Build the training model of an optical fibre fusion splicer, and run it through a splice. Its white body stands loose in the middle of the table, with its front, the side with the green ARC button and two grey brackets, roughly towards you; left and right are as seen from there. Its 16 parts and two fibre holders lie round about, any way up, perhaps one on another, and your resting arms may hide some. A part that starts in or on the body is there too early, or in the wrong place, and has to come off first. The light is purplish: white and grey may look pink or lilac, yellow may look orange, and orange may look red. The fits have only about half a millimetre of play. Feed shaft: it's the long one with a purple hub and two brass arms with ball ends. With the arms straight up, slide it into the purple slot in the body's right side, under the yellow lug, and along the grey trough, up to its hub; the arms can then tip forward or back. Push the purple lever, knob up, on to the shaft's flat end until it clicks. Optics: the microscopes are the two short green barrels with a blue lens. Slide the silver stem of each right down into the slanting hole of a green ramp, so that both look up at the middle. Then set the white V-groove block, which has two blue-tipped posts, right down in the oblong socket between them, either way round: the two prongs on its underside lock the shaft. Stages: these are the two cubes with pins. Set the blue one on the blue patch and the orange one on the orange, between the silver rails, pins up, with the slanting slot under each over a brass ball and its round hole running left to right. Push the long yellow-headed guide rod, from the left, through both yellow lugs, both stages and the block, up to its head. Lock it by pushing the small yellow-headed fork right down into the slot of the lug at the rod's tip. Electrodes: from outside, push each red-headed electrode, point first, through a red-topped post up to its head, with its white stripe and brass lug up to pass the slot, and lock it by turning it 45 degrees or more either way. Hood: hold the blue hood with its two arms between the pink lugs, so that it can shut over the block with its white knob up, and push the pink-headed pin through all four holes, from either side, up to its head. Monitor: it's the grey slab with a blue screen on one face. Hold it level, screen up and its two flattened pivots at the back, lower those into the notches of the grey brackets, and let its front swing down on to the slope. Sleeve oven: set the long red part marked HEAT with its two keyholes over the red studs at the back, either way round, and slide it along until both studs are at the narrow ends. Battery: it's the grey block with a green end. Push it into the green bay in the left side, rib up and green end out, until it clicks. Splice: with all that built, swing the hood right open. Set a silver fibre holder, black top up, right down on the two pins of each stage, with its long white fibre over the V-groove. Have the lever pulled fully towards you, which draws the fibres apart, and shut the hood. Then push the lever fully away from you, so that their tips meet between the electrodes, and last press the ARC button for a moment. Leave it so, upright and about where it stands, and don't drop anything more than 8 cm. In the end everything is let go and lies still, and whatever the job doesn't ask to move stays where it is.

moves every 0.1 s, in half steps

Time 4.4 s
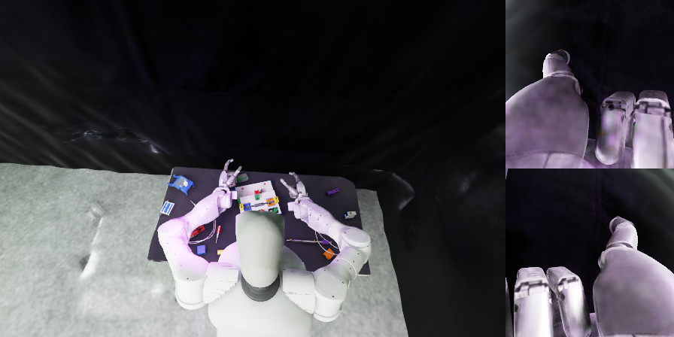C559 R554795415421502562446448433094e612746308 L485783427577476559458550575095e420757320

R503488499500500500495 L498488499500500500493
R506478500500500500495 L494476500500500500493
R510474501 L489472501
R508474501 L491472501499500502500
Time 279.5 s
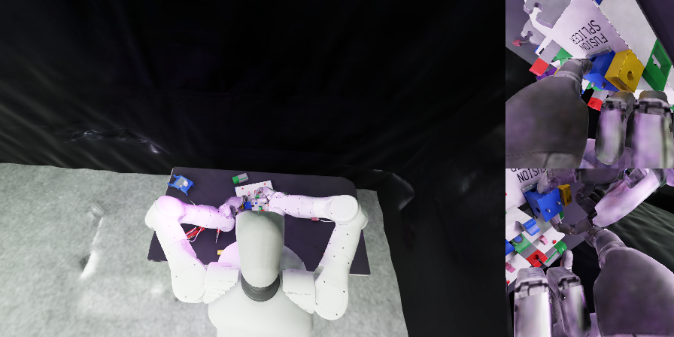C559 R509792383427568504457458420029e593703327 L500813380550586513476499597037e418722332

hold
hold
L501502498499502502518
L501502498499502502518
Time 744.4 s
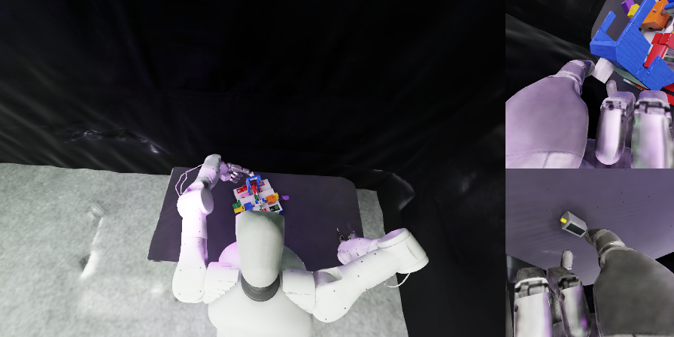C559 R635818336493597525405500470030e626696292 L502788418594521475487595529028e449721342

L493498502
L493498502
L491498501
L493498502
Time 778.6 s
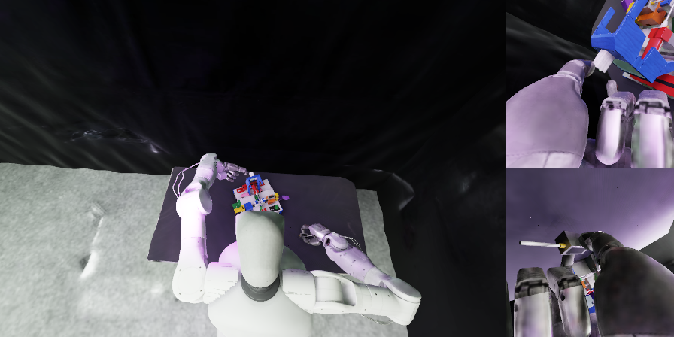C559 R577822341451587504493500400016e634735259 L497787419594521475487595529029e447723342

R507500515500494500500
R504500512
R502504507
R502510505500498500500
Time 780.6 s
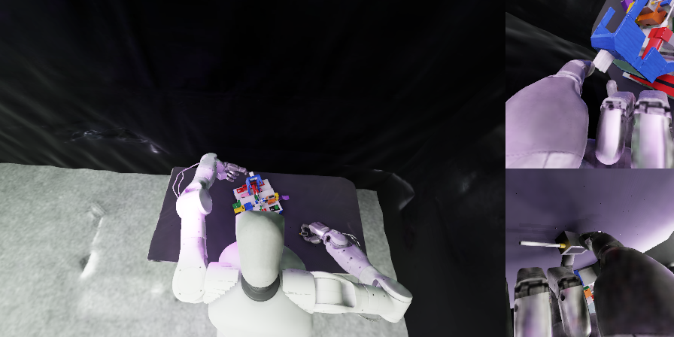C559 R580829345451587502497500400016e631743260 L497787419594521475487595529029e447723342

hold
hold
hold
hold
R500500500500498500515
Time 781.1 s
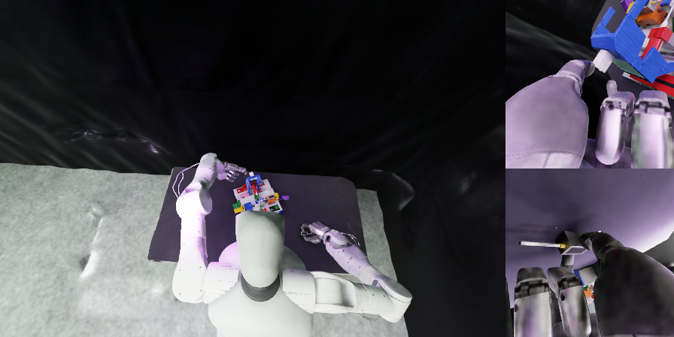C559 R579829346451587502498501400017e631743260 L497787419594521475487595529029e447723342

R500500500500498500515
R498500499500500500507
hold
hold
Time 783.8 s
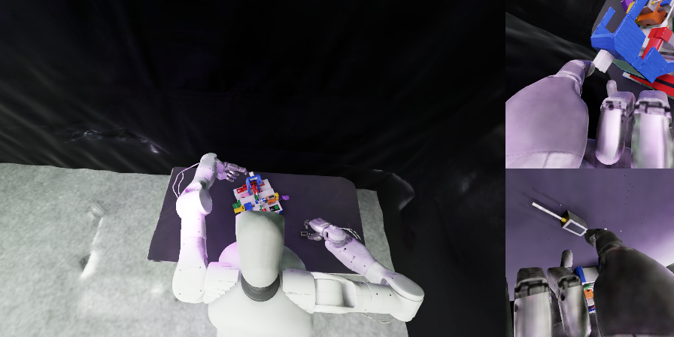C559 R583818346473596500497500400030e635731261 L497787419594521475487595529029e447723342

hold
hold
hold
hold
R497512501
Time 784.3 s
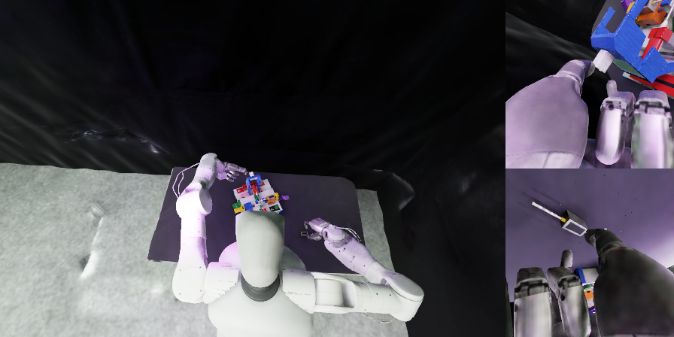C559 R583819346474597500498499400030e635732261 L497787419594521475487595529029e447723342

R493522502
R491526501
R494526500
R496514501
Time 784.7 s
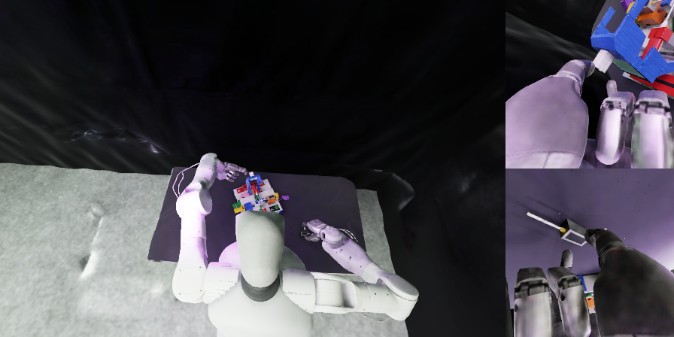C559 R581824346474597500498499400030e634736262 L497787419594521475487595529029e447723342

R495514502
R495520502
R494520500
R496516501
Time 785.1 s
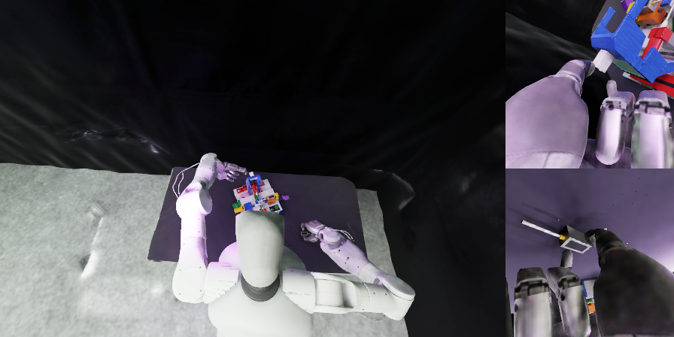C559 R580828346474597500498499400030e633740262 L497787419594521475487595529029e447723342

R496514501
R497508501502500501479
R499502502502500501479
R500500500500500500494
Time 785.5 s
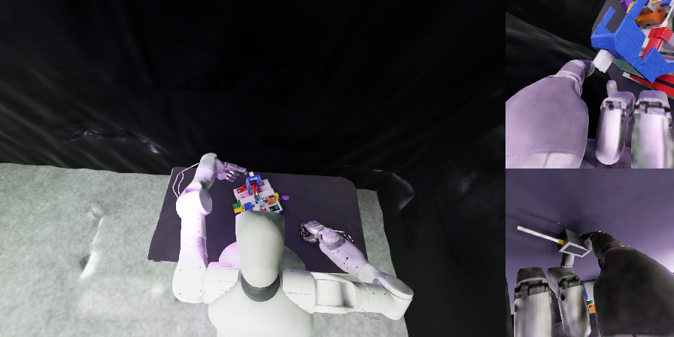C559 R580829346474597501498500400016e632741262 L497787419594521475487595529029e447723342

hold
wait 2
R500488500
R500476500
R502474501
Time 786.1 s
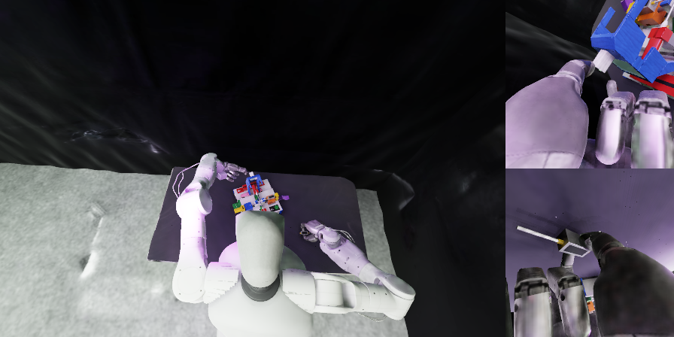C559 R580826346474597500498500400016e633739262 L497787419594521475487595529029e447723342

R502474501
R502472501
R501472503
R501484503
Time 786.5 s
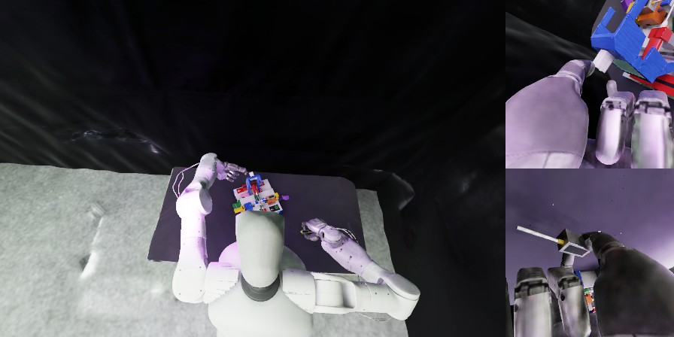C559 R580821346474597500498500400016e634735262 L497787419594521475487595529029e447723342

R502496501
hold
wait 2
R490492505 L497500501499496497500
R482486509500498500500 L494502500497494497500
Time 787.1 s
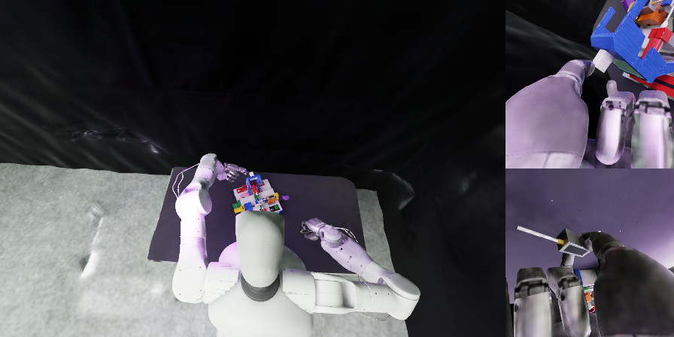C559 R579820346474597500498499400016e634735262 L497787419595520476488595528029e447722342

R480484510 L493502502496492499500
R480482510502498501500 L493502502496492499500
R480482510502496501500 L493500502497492497500
R480484510 L493500502497490497500
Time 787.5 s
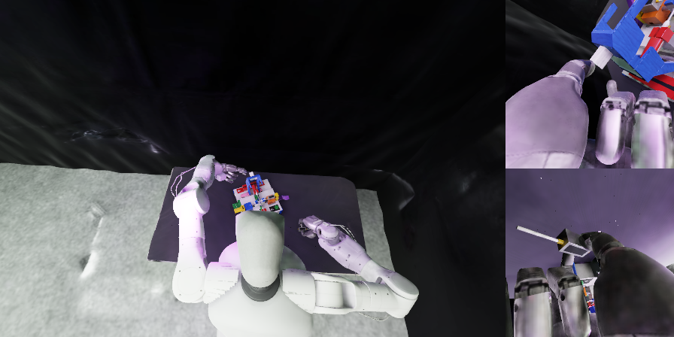C559 R575817348474597500500500400016e634736263 L496788419596518480487596525029e445721342

R478484509 L493500502499490497500
R480484508500498500500 L494502500498492499500
R480484508 L492502499496494499500
R480486510500496500500 L491502501497492497500
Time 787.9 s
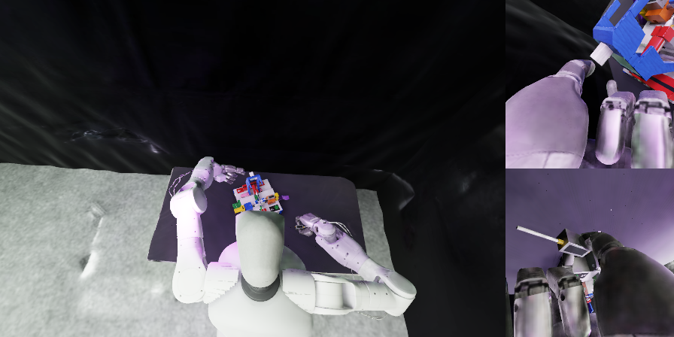C559 R570813350474597500502500400016e633738265 L494788419598516487487597522029e442718342

R480486510 L494502500496492499500
R478484509500496500500 L494500500496492499500e504486501
R478484509 L492502499497492497500e504486499
R478486509500498500500 L494502500499492497500
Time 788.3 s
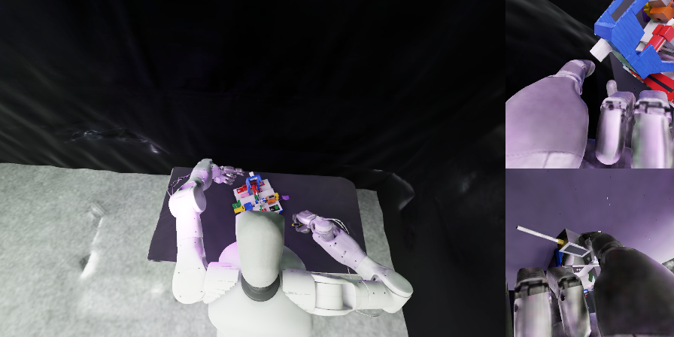C559 R565810352475597499504500400016e632741267 L493789419599514493488598519029e442716341

R478486509500496500500 L494502500498492499500
R480486510 L494502500496492499500
R478488509 L494502500496492499500
R476488509502496501500 L494504498496492499500
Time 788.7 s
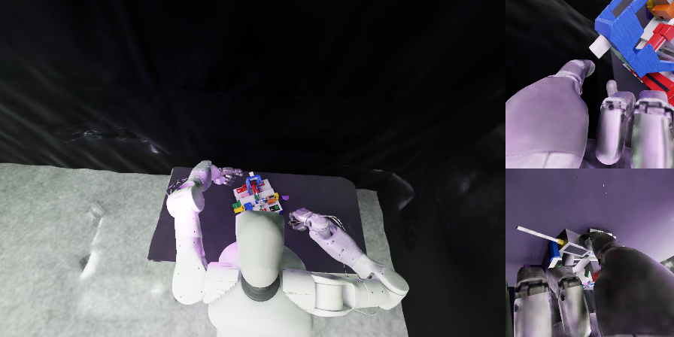C559 R561807354475597499505500400016e631744269 L491790419599513497488598516029e441715341

R475488511 L494504498499492497500
R477488511500496500500 L492504499498492499500
R477488511 L492502499496492499500
R475488511500498500500 L492502497496492499500
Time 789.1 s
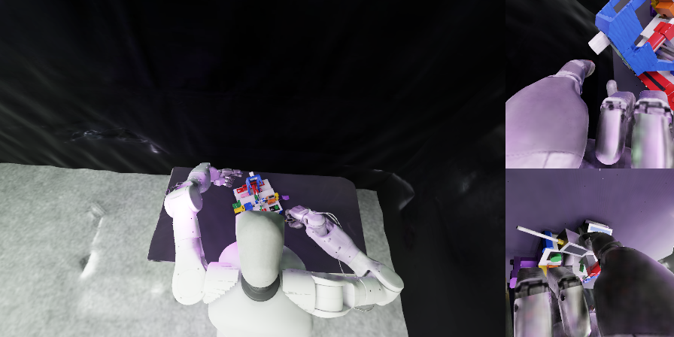C559 R556804356475597498508500400016e629747273 L490791418599512504488599512029e439713340

R476490509500496500500 L492504497496492499500
R480490510 L494502498497492497500
R480490510 L494504498496492499500
R475492511500496500500 L494504498496492499500e504488499
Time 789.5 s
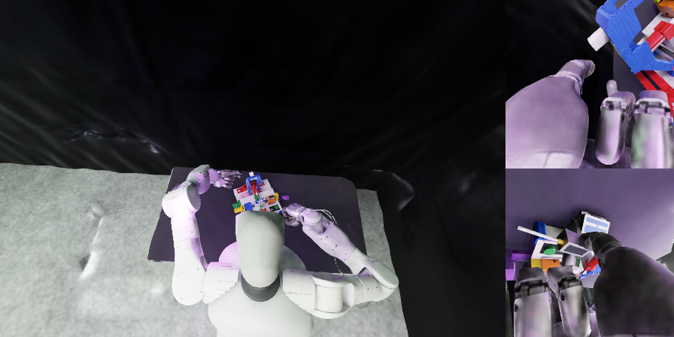C559 R552803358475597498510500400016e627750276 L489792418599511509488599509029e437712340

R473492510 L493504496496492499500e503488499
R475490511500496500500 L496504494498492499500
R477490511 L493504496498492499500
R475490511502496501500 L493504496496492499500
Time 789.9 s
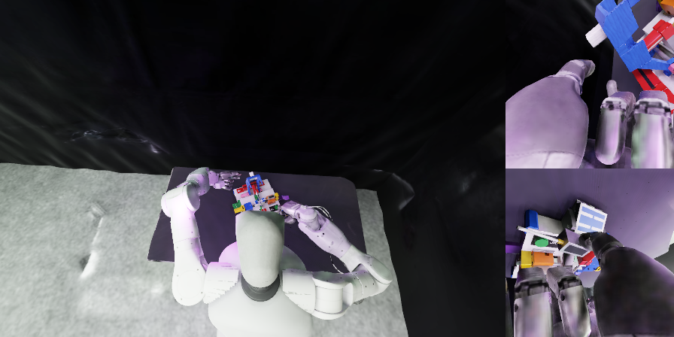C559 R545801360475597497513500401016e624753281 L487793416598510515489599505029e437710340

R475492511 L493504496496492499500
R478494509 L495504496496492499500
R477494511500496500500 L496504494496492499500
R475494511 L494504492496492501500
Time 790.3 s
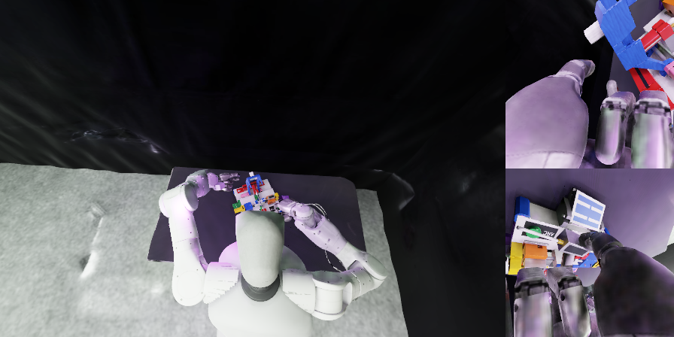C559 R541799362475597497515501401016e622755284 L486794415598510520489599502029e436709339

R473492510500496500500 L494504492496492501500
R475494511 L494504494496492499500
R475494512500496500500 L494506494496492499500
R475494512 L494506492496492499500
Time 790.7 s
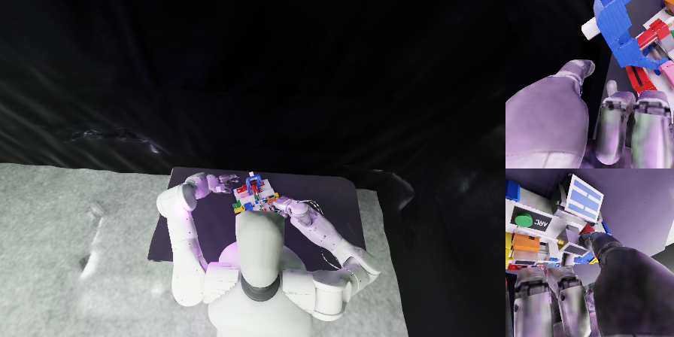C559 R535798365475597496518500402016e618758289 L485795413596510526490599497029e434707338

R475492511500496500500 L494504492496492499500
R478494509 L496504494496492501500
R476496509500496500500 L497504490496492501500
R475498511 L496504488496494501500
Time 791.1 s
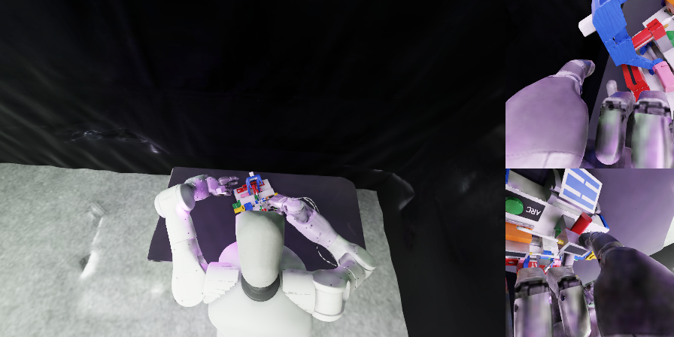C559 R531797367475597495520500402016e615759293 L484796411595511530490599494029e433706338

R473496512502496501500 L496504488496494501500
R473496512 L496504488496492499500
R475496511500496500500 L496506488496492499500
R475498511 L496506488496492501500
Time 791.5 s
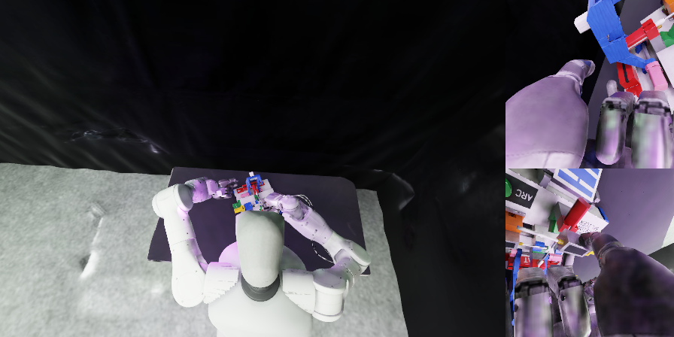C559 R524797369475597495523501403016e610760298 L484798408593512535491599489029e432704337

R473498510500496500500 L496504488496492501500
R475496511 L496504488496492501500
R477498511500496500500 L496504486496494501500
R475502511 L498504482494494500500
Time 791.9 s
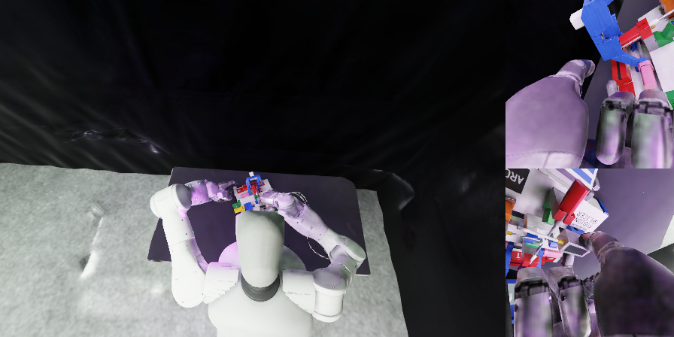C559 R519796371475597494525500403016e607760302 L483799404591514540491598485029e431702336

R473502510500496500500 L498506480494492500500
R475502511 L498506480496492501500
R475502511502496501500 L498504480495494502500
R473502510 L499504483493494502500
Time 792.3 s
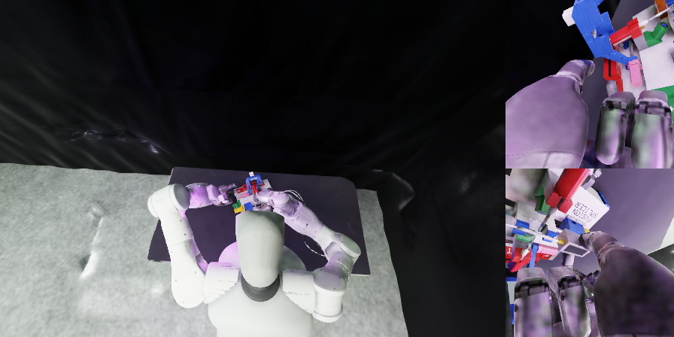C559 R514797374475597494527501404016e603761305 L483800400588517544491598480029e429700335

R473502512500496500500 L499504483494492500500e484498492
R477502511e487490521 L498504482496494501500e482500492
R478504509500496500500 L498506480496494501500
R480506510 L501506477495494502500
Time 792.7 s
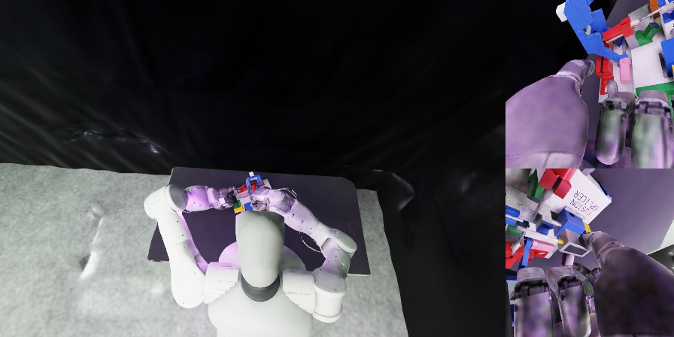C559 R509798376476597493530500404016e599760309 L483802395586519547492597475029e427700334

R478506507501498503500 L501504477495496502500
R480506508501496503500 L501504479496496501500
R483506507 L499504483496496501500
R485504507 L499504485496496501500
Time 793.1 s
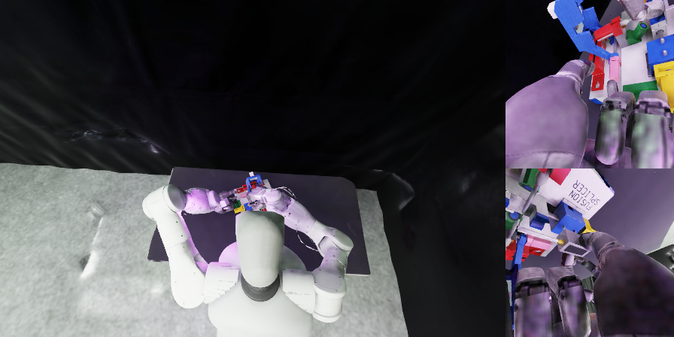C559 R505800377475597493531501405016e596760311 L483803391585522549492595472029e426698333

R485504506 L501502485
R488502504500498500500 L500502487497496501500
R488502504 L499502489
R490504505 L501502490497498501500
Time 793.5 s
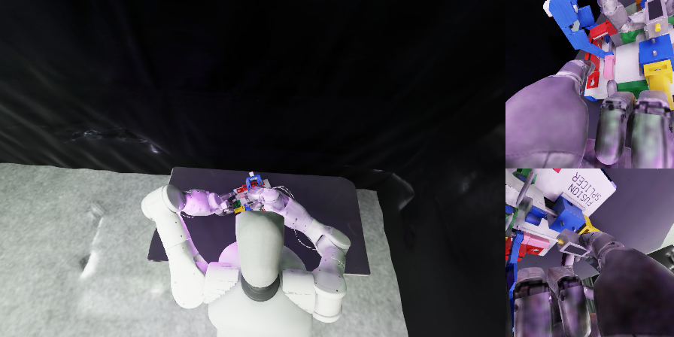C559 R503801378475597492532501405016e594760312 L483803388583523550492595469029e426698332

R490504503 L501502490
R490502503500498500500 L501502492497498501500
R495500502 L499502496
R497502501 Le491504497
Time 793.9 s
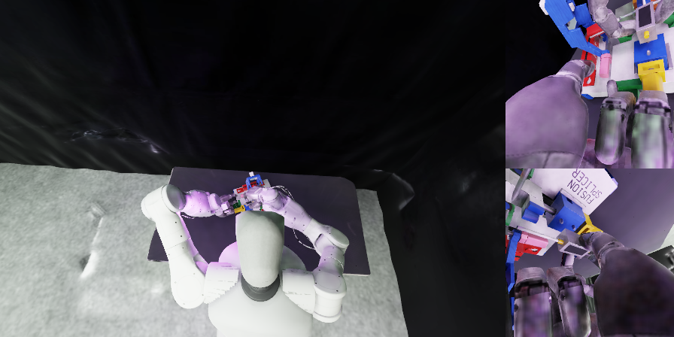C559 R502801379475597492532501405016e592760313 L483803387583525551491594468029e426697332

R499506502 Le491504497
R497506501
R498506499
R498508499
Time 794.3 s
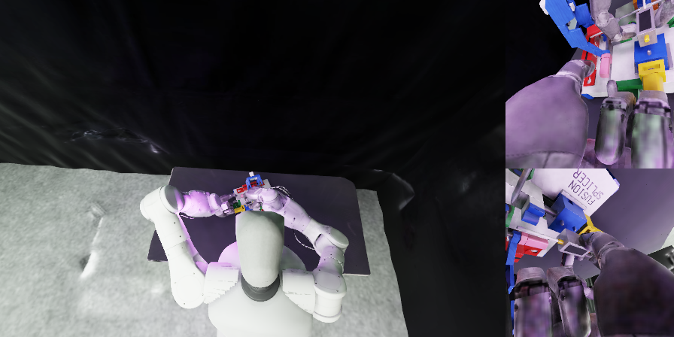C559 R501803379475597492533501405016e592760313 L483803387583525551491594468029e425698332

R499508502
R497506501
R498506499
R498508499
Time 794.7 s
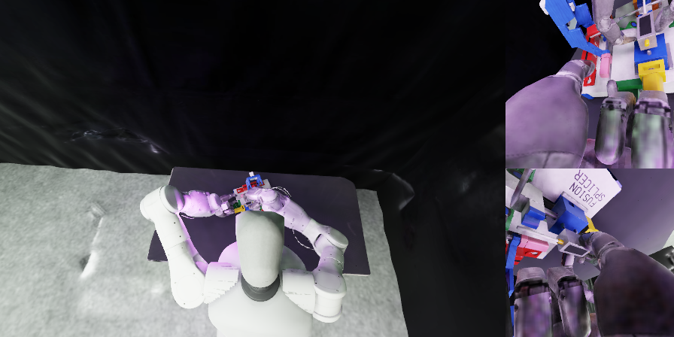C559 R501804379475597492533501405016e592760313 L483803387583525551491594468029e425698332

R500508500
R498506499
hold
hold
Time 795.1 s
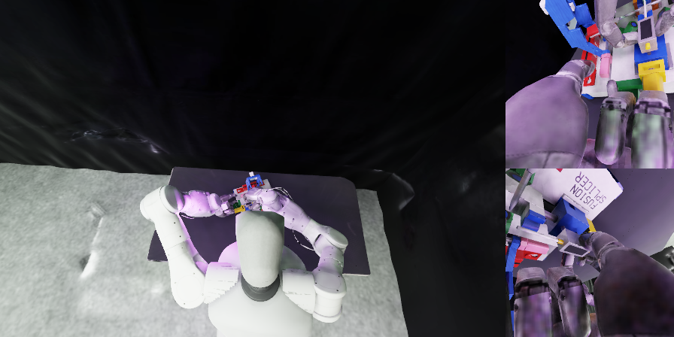C559 R501805379475597492533501405016e592761313 L483803387583525551491594468029e425698332

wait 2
R499502502
R499506502
R499506502
R500506500
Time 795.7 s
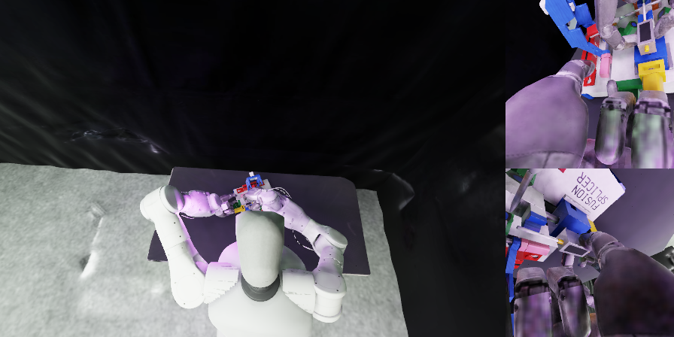C559 R501806379475597492533501405016e591761313 L483803387583525551491594468029e425698332

R500506500
R500506500
R500504500
R500506500
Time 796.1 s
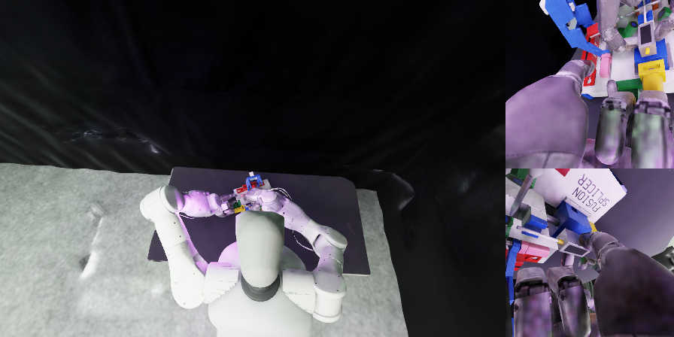C559 R501807379475597492533501405016e591761313 L483803387583525551491594468029e425698332

R498508499
R498504499
R500504500
R500506500
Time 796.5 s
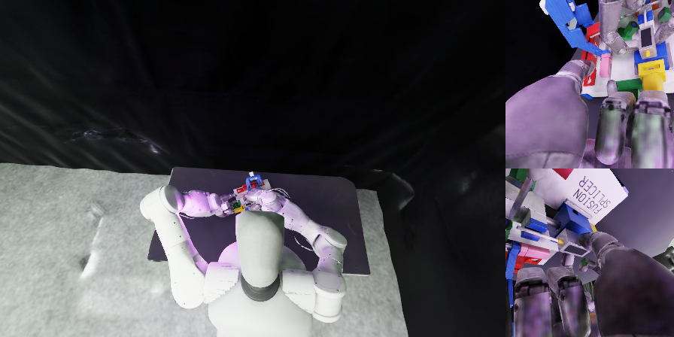C559 R501809379475597492533501405016e591761313 L483803387583525551491594468029e425698332

R500506500
hold
hold
hold
hold
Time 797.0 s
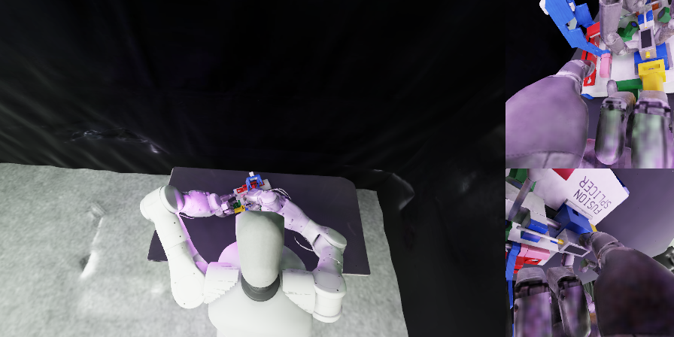C559 R501809379475597492533501406016e591761313 L483803387583525551491594468029e425698332

R500500500500500500517
R500500500500500500517
R500502500500500500507
hold
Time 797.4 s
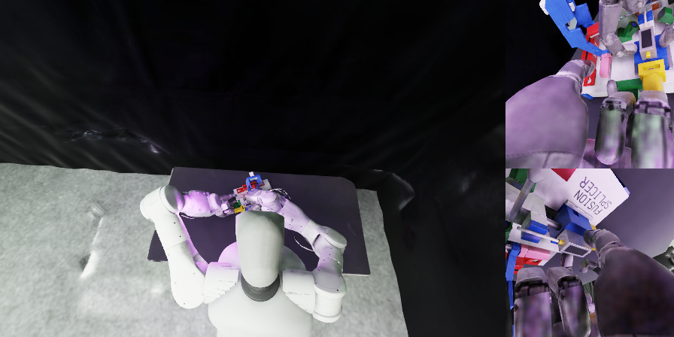C559 R501809380475597492533501405027e591761313 L483803387583525551491594468029e425698332

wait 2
R504488501
R506476502
R506484502
R506484502
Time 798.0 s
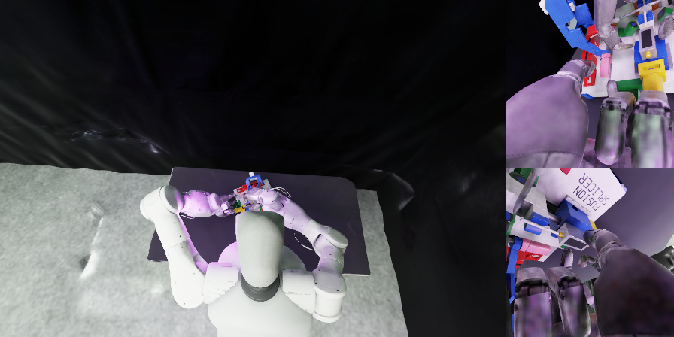C559 R502806380475597492533501406027e592761313 L483803387583525551491594468029e425698332

R508476501
R509474503
R508476503
R504486501
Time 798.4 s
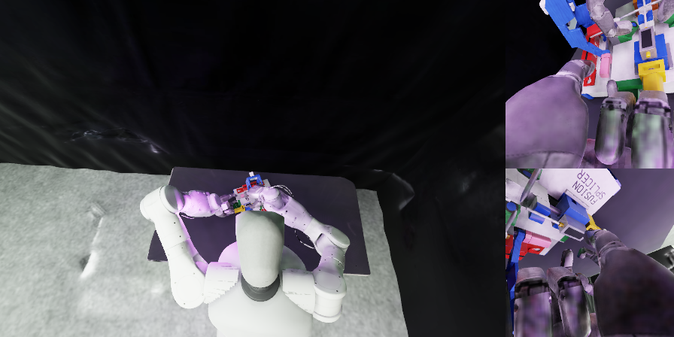C559 R503801380475597492533501406027e593759313 L483803387583525551491594468029e425698332

hold
hold
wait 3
R507496492
R514490484
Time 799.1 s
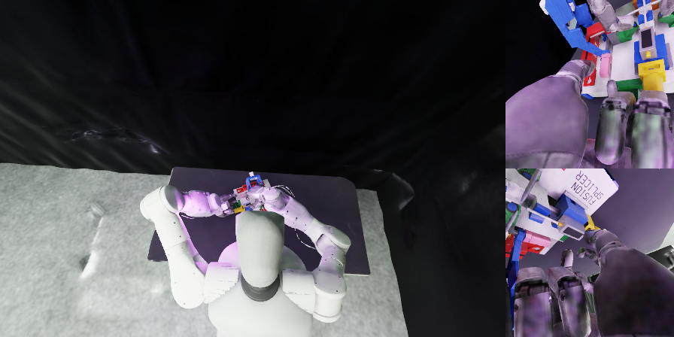C559 R503800379475597493533501406027e594759313 L483803387583525551491594468029e425698332

R518490483
R518490483
R517490481
R517490481
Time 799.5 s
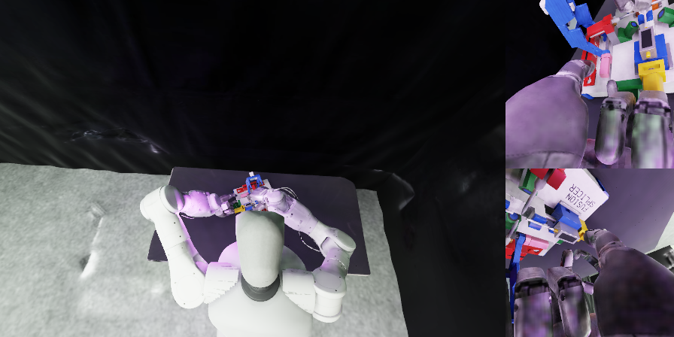C559 R507798375475597493533501406027e598759310 L483803387583525551491594468029e425698332

R518490483498502499500
R512494489
R512494489
R518490485
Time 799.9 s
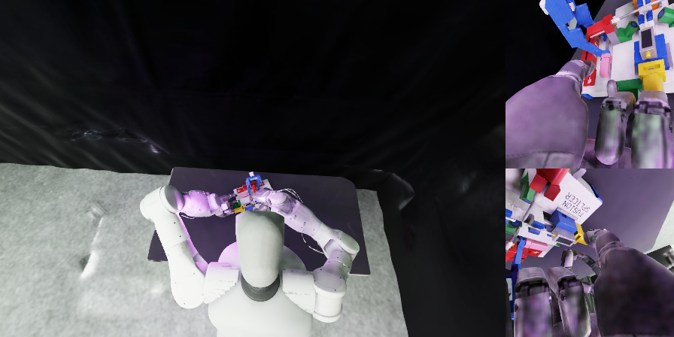C559 R510796372475597492532500405027e602759308 L483803387583525551491594468029e425698332

R520490484
R520490484e527484490
R520490484499500502500e527484490
R520488486
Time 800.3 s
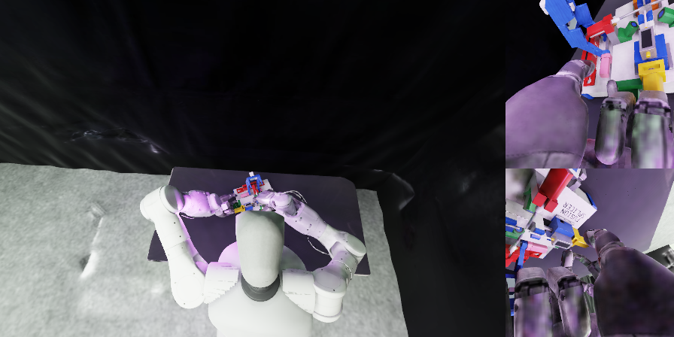C559 R515793368475596492532500405027e607756305 L483803387583525551491594468029e425698332

R518490485
R514494490
R515494493
R520492490
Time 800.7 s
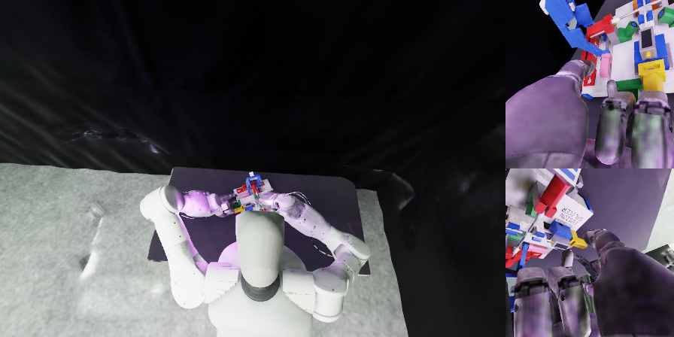C559 R518791366474596492532501405027e611755302 L483803387583525551491594468029e425698332

R525492489
R525490489
R524490491
R522490491499502502500
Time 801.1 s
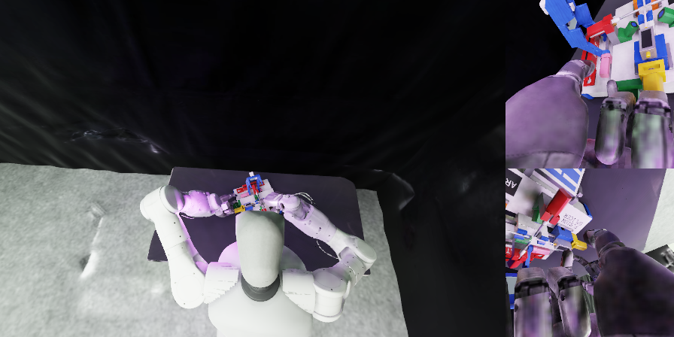C559 R524789364474596492532501405027e615753299 L483803387583525551491594468029e425698332

R523490489e523478487
R517494493e519478494
R517494499
R522492497
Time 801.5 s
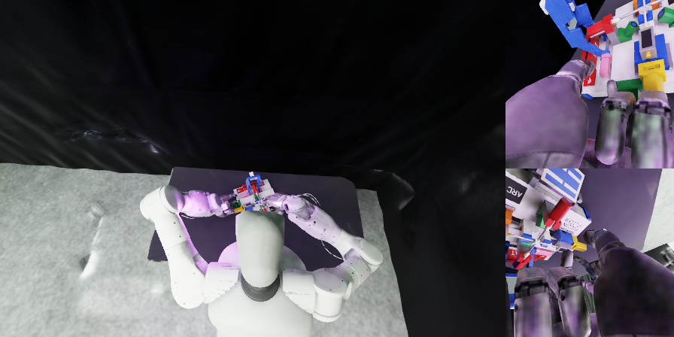C559 R528787362474596492531500405027e619749297 L483803387583525551491594468029e425698332

R527490496
R526490498
R524492498
R525492496
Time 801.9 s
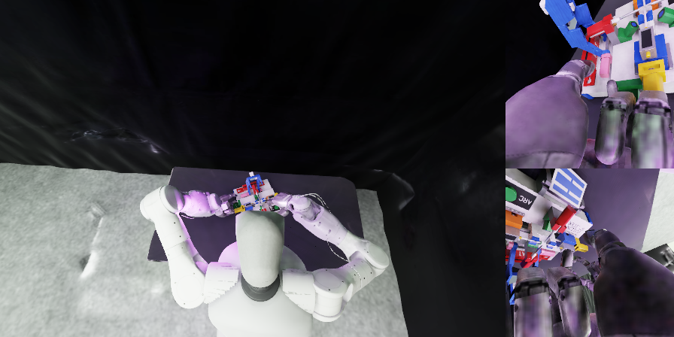C559 R534785362474596492531500405027e622746293 L483803387583525551491594468029e425698332

R527490496
R515494499
R516496503
R521494505
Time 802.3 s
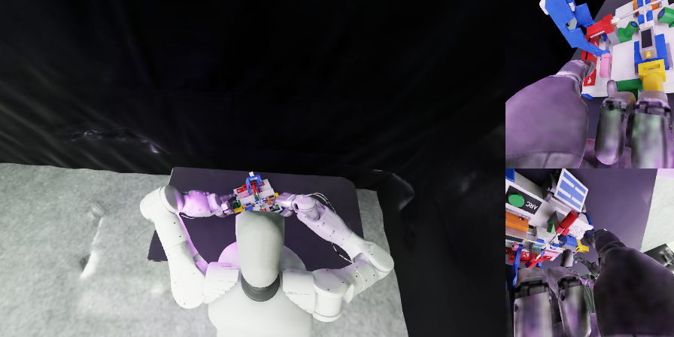C559 R538784362474596491531500405027e625744291 L483803387583525551491594468029e425698332

R527494509
R527494509
R527494509501498498500
R525496508
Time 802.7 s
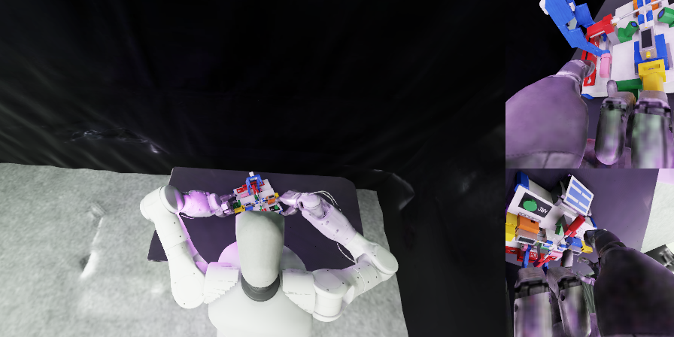C559 R543783363474596492532500405027e626742289 L483803387583525551491594468029e425698332

R523496508
R516496508
R511498510
R513500513
